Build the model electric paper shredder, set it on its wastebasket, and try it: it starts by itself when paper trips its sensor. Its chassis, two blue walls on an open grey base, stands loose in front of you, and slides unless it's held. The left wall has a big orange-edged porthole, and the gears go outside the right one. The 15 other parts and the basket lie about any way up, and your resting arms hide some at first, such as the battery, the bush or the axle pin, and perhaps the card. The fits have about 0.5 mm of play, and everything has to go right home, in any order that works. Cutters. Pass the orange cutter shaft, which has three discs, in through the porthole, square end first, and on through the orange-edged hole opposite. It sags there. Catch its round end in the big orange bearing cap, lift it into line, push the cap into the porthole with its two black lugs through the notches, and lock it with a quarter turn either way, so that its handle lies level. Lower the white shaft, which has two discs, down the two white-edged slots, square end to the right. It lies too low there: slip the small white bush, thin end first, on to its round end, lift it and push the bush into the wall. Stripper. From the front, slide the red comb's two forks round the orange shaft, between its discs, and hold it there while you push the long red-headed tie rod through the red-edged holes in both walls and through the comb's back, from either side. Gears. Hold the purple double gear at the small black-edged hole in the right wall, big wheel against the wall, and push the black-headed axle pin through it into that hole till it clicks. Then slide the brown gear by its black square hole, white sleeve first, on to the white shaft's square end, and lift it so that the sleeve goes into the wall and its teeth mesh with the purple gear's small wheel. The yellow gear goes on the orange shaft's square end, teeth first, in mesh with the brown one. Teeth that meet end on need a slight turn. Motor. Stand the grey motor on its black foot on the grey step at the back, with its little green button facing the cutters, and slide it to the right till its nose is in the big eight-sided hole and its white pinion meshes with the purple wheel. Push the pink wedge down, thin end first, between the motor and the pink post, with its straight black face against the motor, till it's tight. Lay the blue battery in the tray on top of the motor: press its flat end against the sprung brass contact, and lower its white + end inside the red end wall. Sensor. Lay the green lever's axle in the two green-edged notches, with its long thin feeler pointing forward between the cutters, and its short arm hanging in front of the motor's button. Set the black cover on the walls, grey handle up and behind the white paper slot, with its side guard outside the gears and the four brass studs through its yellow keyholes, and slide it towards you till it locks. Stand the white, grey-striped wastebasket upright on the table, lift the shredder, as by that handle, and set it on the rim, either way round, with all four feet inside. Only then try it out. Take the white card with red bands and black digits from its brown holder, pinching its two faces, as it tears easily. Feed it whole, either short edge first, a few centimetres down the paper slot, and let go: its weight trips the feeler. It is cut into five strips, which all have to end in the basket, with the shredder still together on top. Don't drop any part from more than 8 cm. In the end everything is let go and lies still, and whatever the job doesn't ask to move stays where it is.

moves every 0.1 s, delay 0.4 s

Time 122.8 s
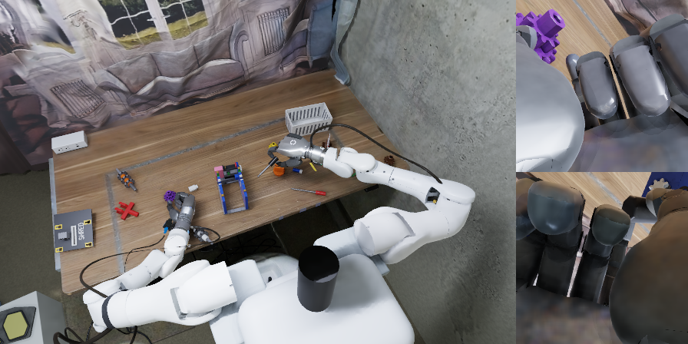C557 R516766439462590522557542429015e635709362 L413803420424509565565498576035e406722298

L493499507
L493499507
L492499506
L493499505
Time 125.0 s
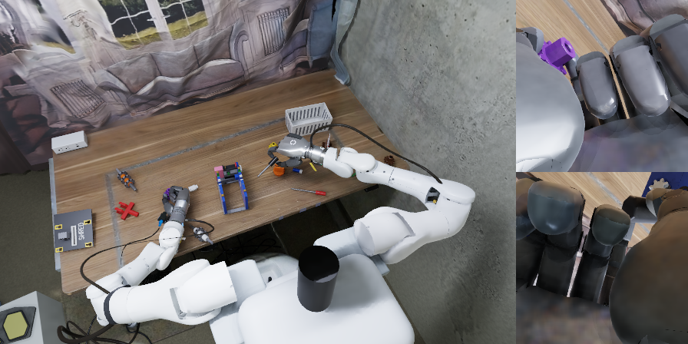C557 R516766439462590522557542429015e635709362 L407802425424509564564498576026e406723301

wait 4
L500488499
L500475499
Re498514492 L509466503497502505490
Re498519490 L517461507495504509490
L520465509496505508490
R496497498496503500490 L520465508496505508490
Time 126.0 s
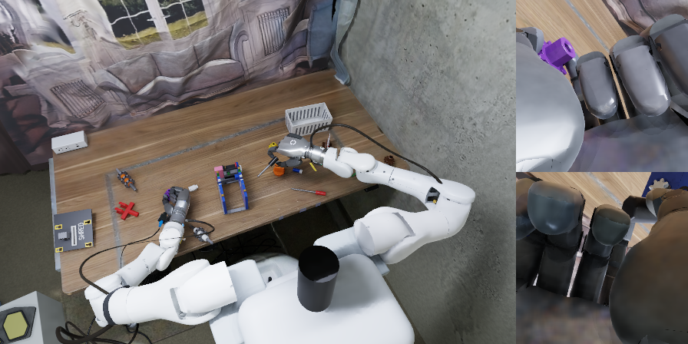C557 R516766439462590522557542429015e635710361 L408801423424511564565499576026e405721300

R490495492491505500490 L522466506495505510490
R485493488490505501490e493524492 L526463508496505510490
R486492489490505501490e491526492 L526461508498504511490
R488491491489505501490 L525461506500504512490
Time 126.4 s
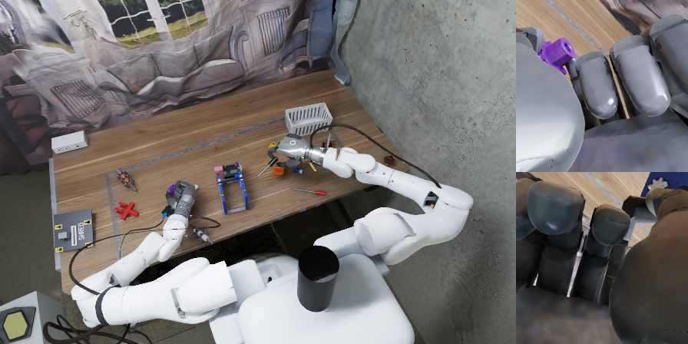C557 R515766439463591521556540427015e634714359 L415791424427509567568514572026e401713299

R489490492489505501490 L528461505500504512490
R492492495494503501490 L520472504500503507490
R491493493492504501490 L520470504502502509490
R490494491488506500490 L518467501503501514490
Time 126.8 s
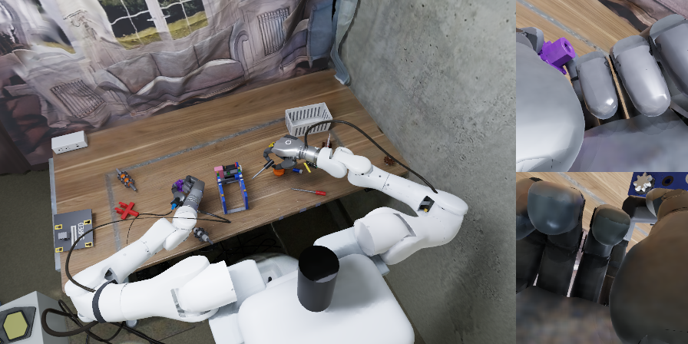C557 R511765434464593508550527418015e632719359 L424780424429501571568530567026e400710302

R489492491489505501490 L522469501504502511490
R487490490488506501490 L521470500505502513490
R487491489485508501490 L516471497505500517490
R484489487483508502490 L517475497505502518490
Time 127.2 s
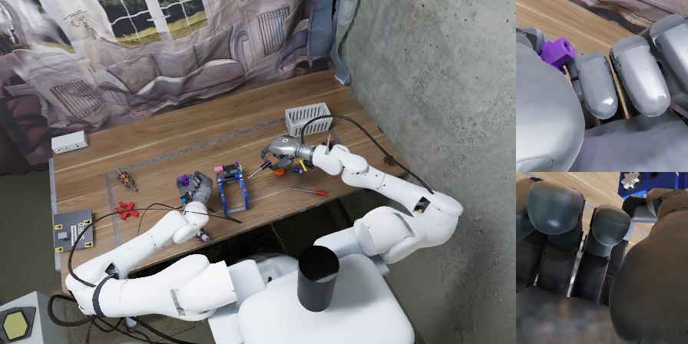C557 R507763432464593498544515411015e629722360 L431771423431491572563542566026e400710306

R484489488483508502490 L516478497505503518490
R484489488483508502490 L511485496503504519490e507510508
R483489488483507502490 L509489497502506519490
R484490488483507502490 L506495497500507518490
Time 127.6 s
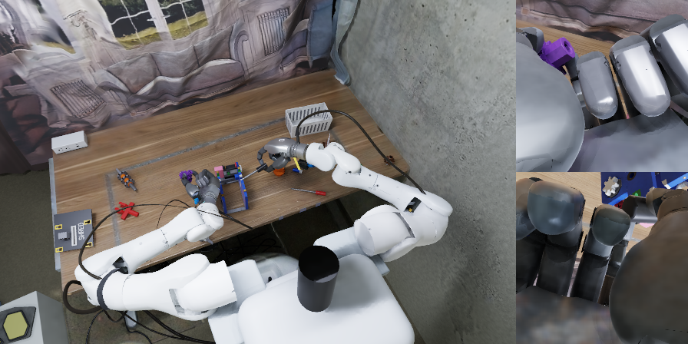C557 R503761427463591482533495406015e624727363 L437761422436471572553551568025e403713311

R484490489483508502490 L505497497498508517490
R483490489482508502490 L503496499498509517490
R483490489482508503490 L501496500498510517490
R483491490483508503490 L499499500497510517490
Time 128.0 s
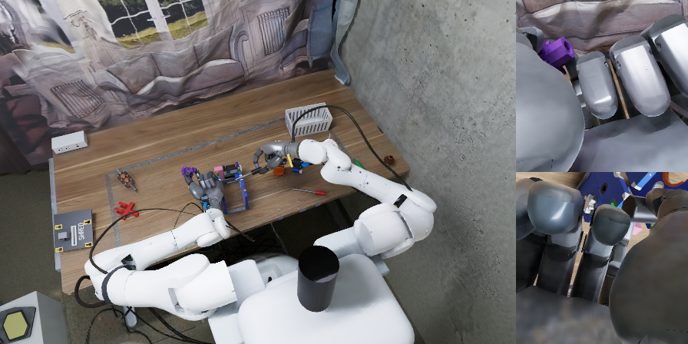C557 R499760423459584465522472407015e616731369 L439757420452454575542563566025e404715315

R484493490482508502490 L499499501497511517490e492465516
R483493489482508503490 L498499503497512516490e493459520
R482493490482508503490 L498494506498513517490
R482494489482508503490 L498493507498513517490
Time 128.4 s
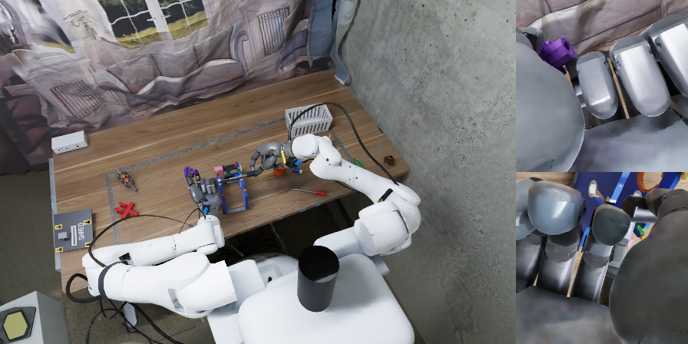C557 R494759418453572449509446416015e605733377 L441759419477449583534576556025e402707317

R483495492483505506490 L499497505497513516490
R488496493488503505490 L498496505499508509490e503468521
R494498495494502503490e485513490 L498492506501503503490e503481515
R495496497498500503490 L503489507
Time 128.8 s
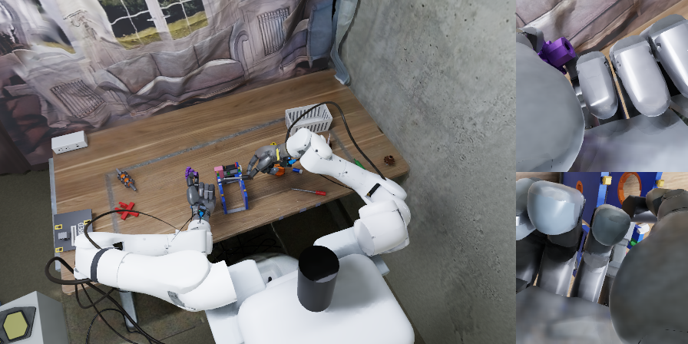C557 R490759415446560441501430428015e598736379 L442760419501450587526584548025e401697322

R496496497498500503490 L502493504
R496495498 L501496502
R496495498 L501496502
R498497499 L501497502
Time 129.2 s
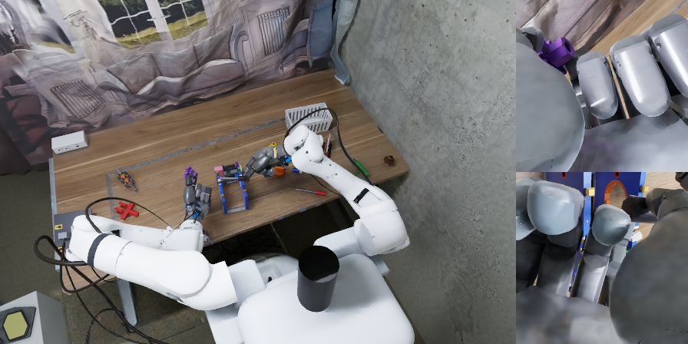C557 R488759414443553437501424435015e591740377 L441760419510452587523587545025e401689327

R499498500 L501498502
L500498502
hold
hold
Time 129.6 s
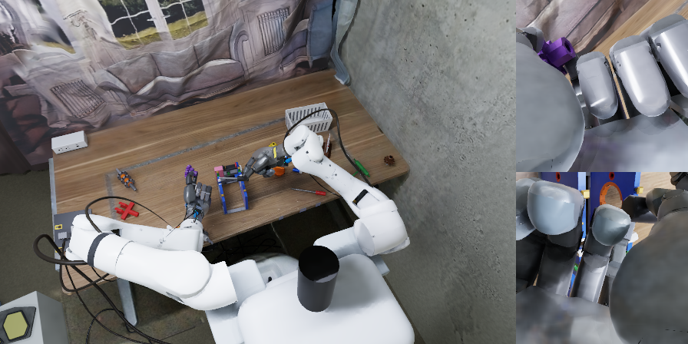C557 R487758414442551437503423436015e590741376 L441759420510452587523586545025e401688327

hold
hold
R496488498498496499490 L509498497497502505490
R492476496497492499490 L518496495495504509490
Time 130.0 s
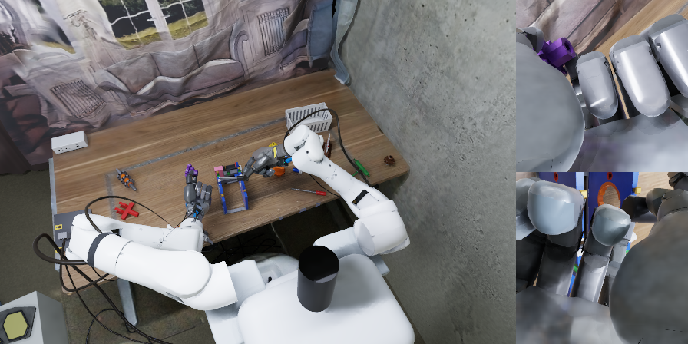C557 R487757413443550435504422437015e590739379 L441759420511452587522587545025e401687329

R491466499496491499490 L515492503496506509490
R491463499494491499490 L505489513498507508490e513465527
R492466501494493498490 L497487516500506508490e515462527
R491469501491496499490 L495498507500511509490
R489471497486498500490 L491518494498514508490
R489483497483503499490 L486521490497508506490
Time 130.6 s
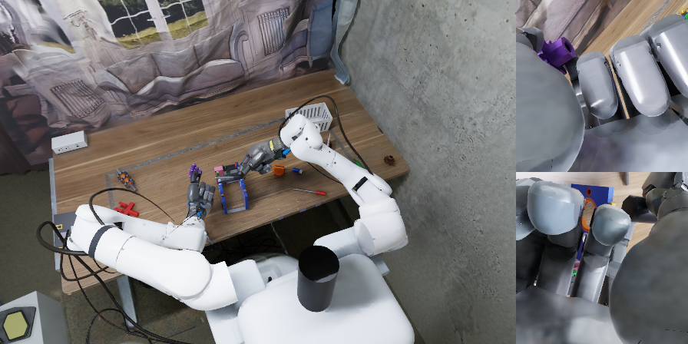C557 R484747410452544424512418445015e589731387 L445758420520459589516591538025e403682333

R490495501484509498490 L490510495498502503490e512490515
R492508502483514496490e517465513 Le513491517
R492515500481516495490e513478507 L504498502
R493523501481519494490e510491502
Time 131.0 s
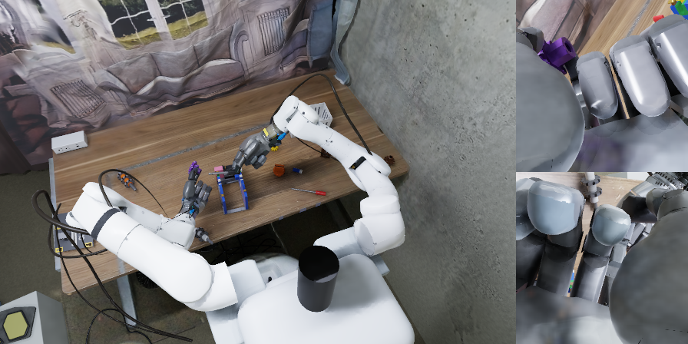C557 R479737407457529414517409461014e588719397 L442761421536462585513593536025e407672339

R494528502482520493490e506503497
R495534503483520492490 L498501499e507498508
R496538503485518492490 Le508497509
R496539501487516492490 L503499501
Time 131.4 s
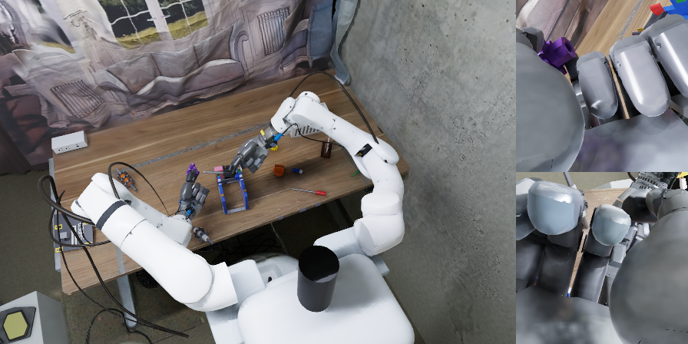C557 R476739406446514417510403477014e590713399 L443760421537462585513593536025e410670343

R496534501489514494490e509503496
R497525501493509496490e511492501
R500524501495507494490
R497518499495506495490
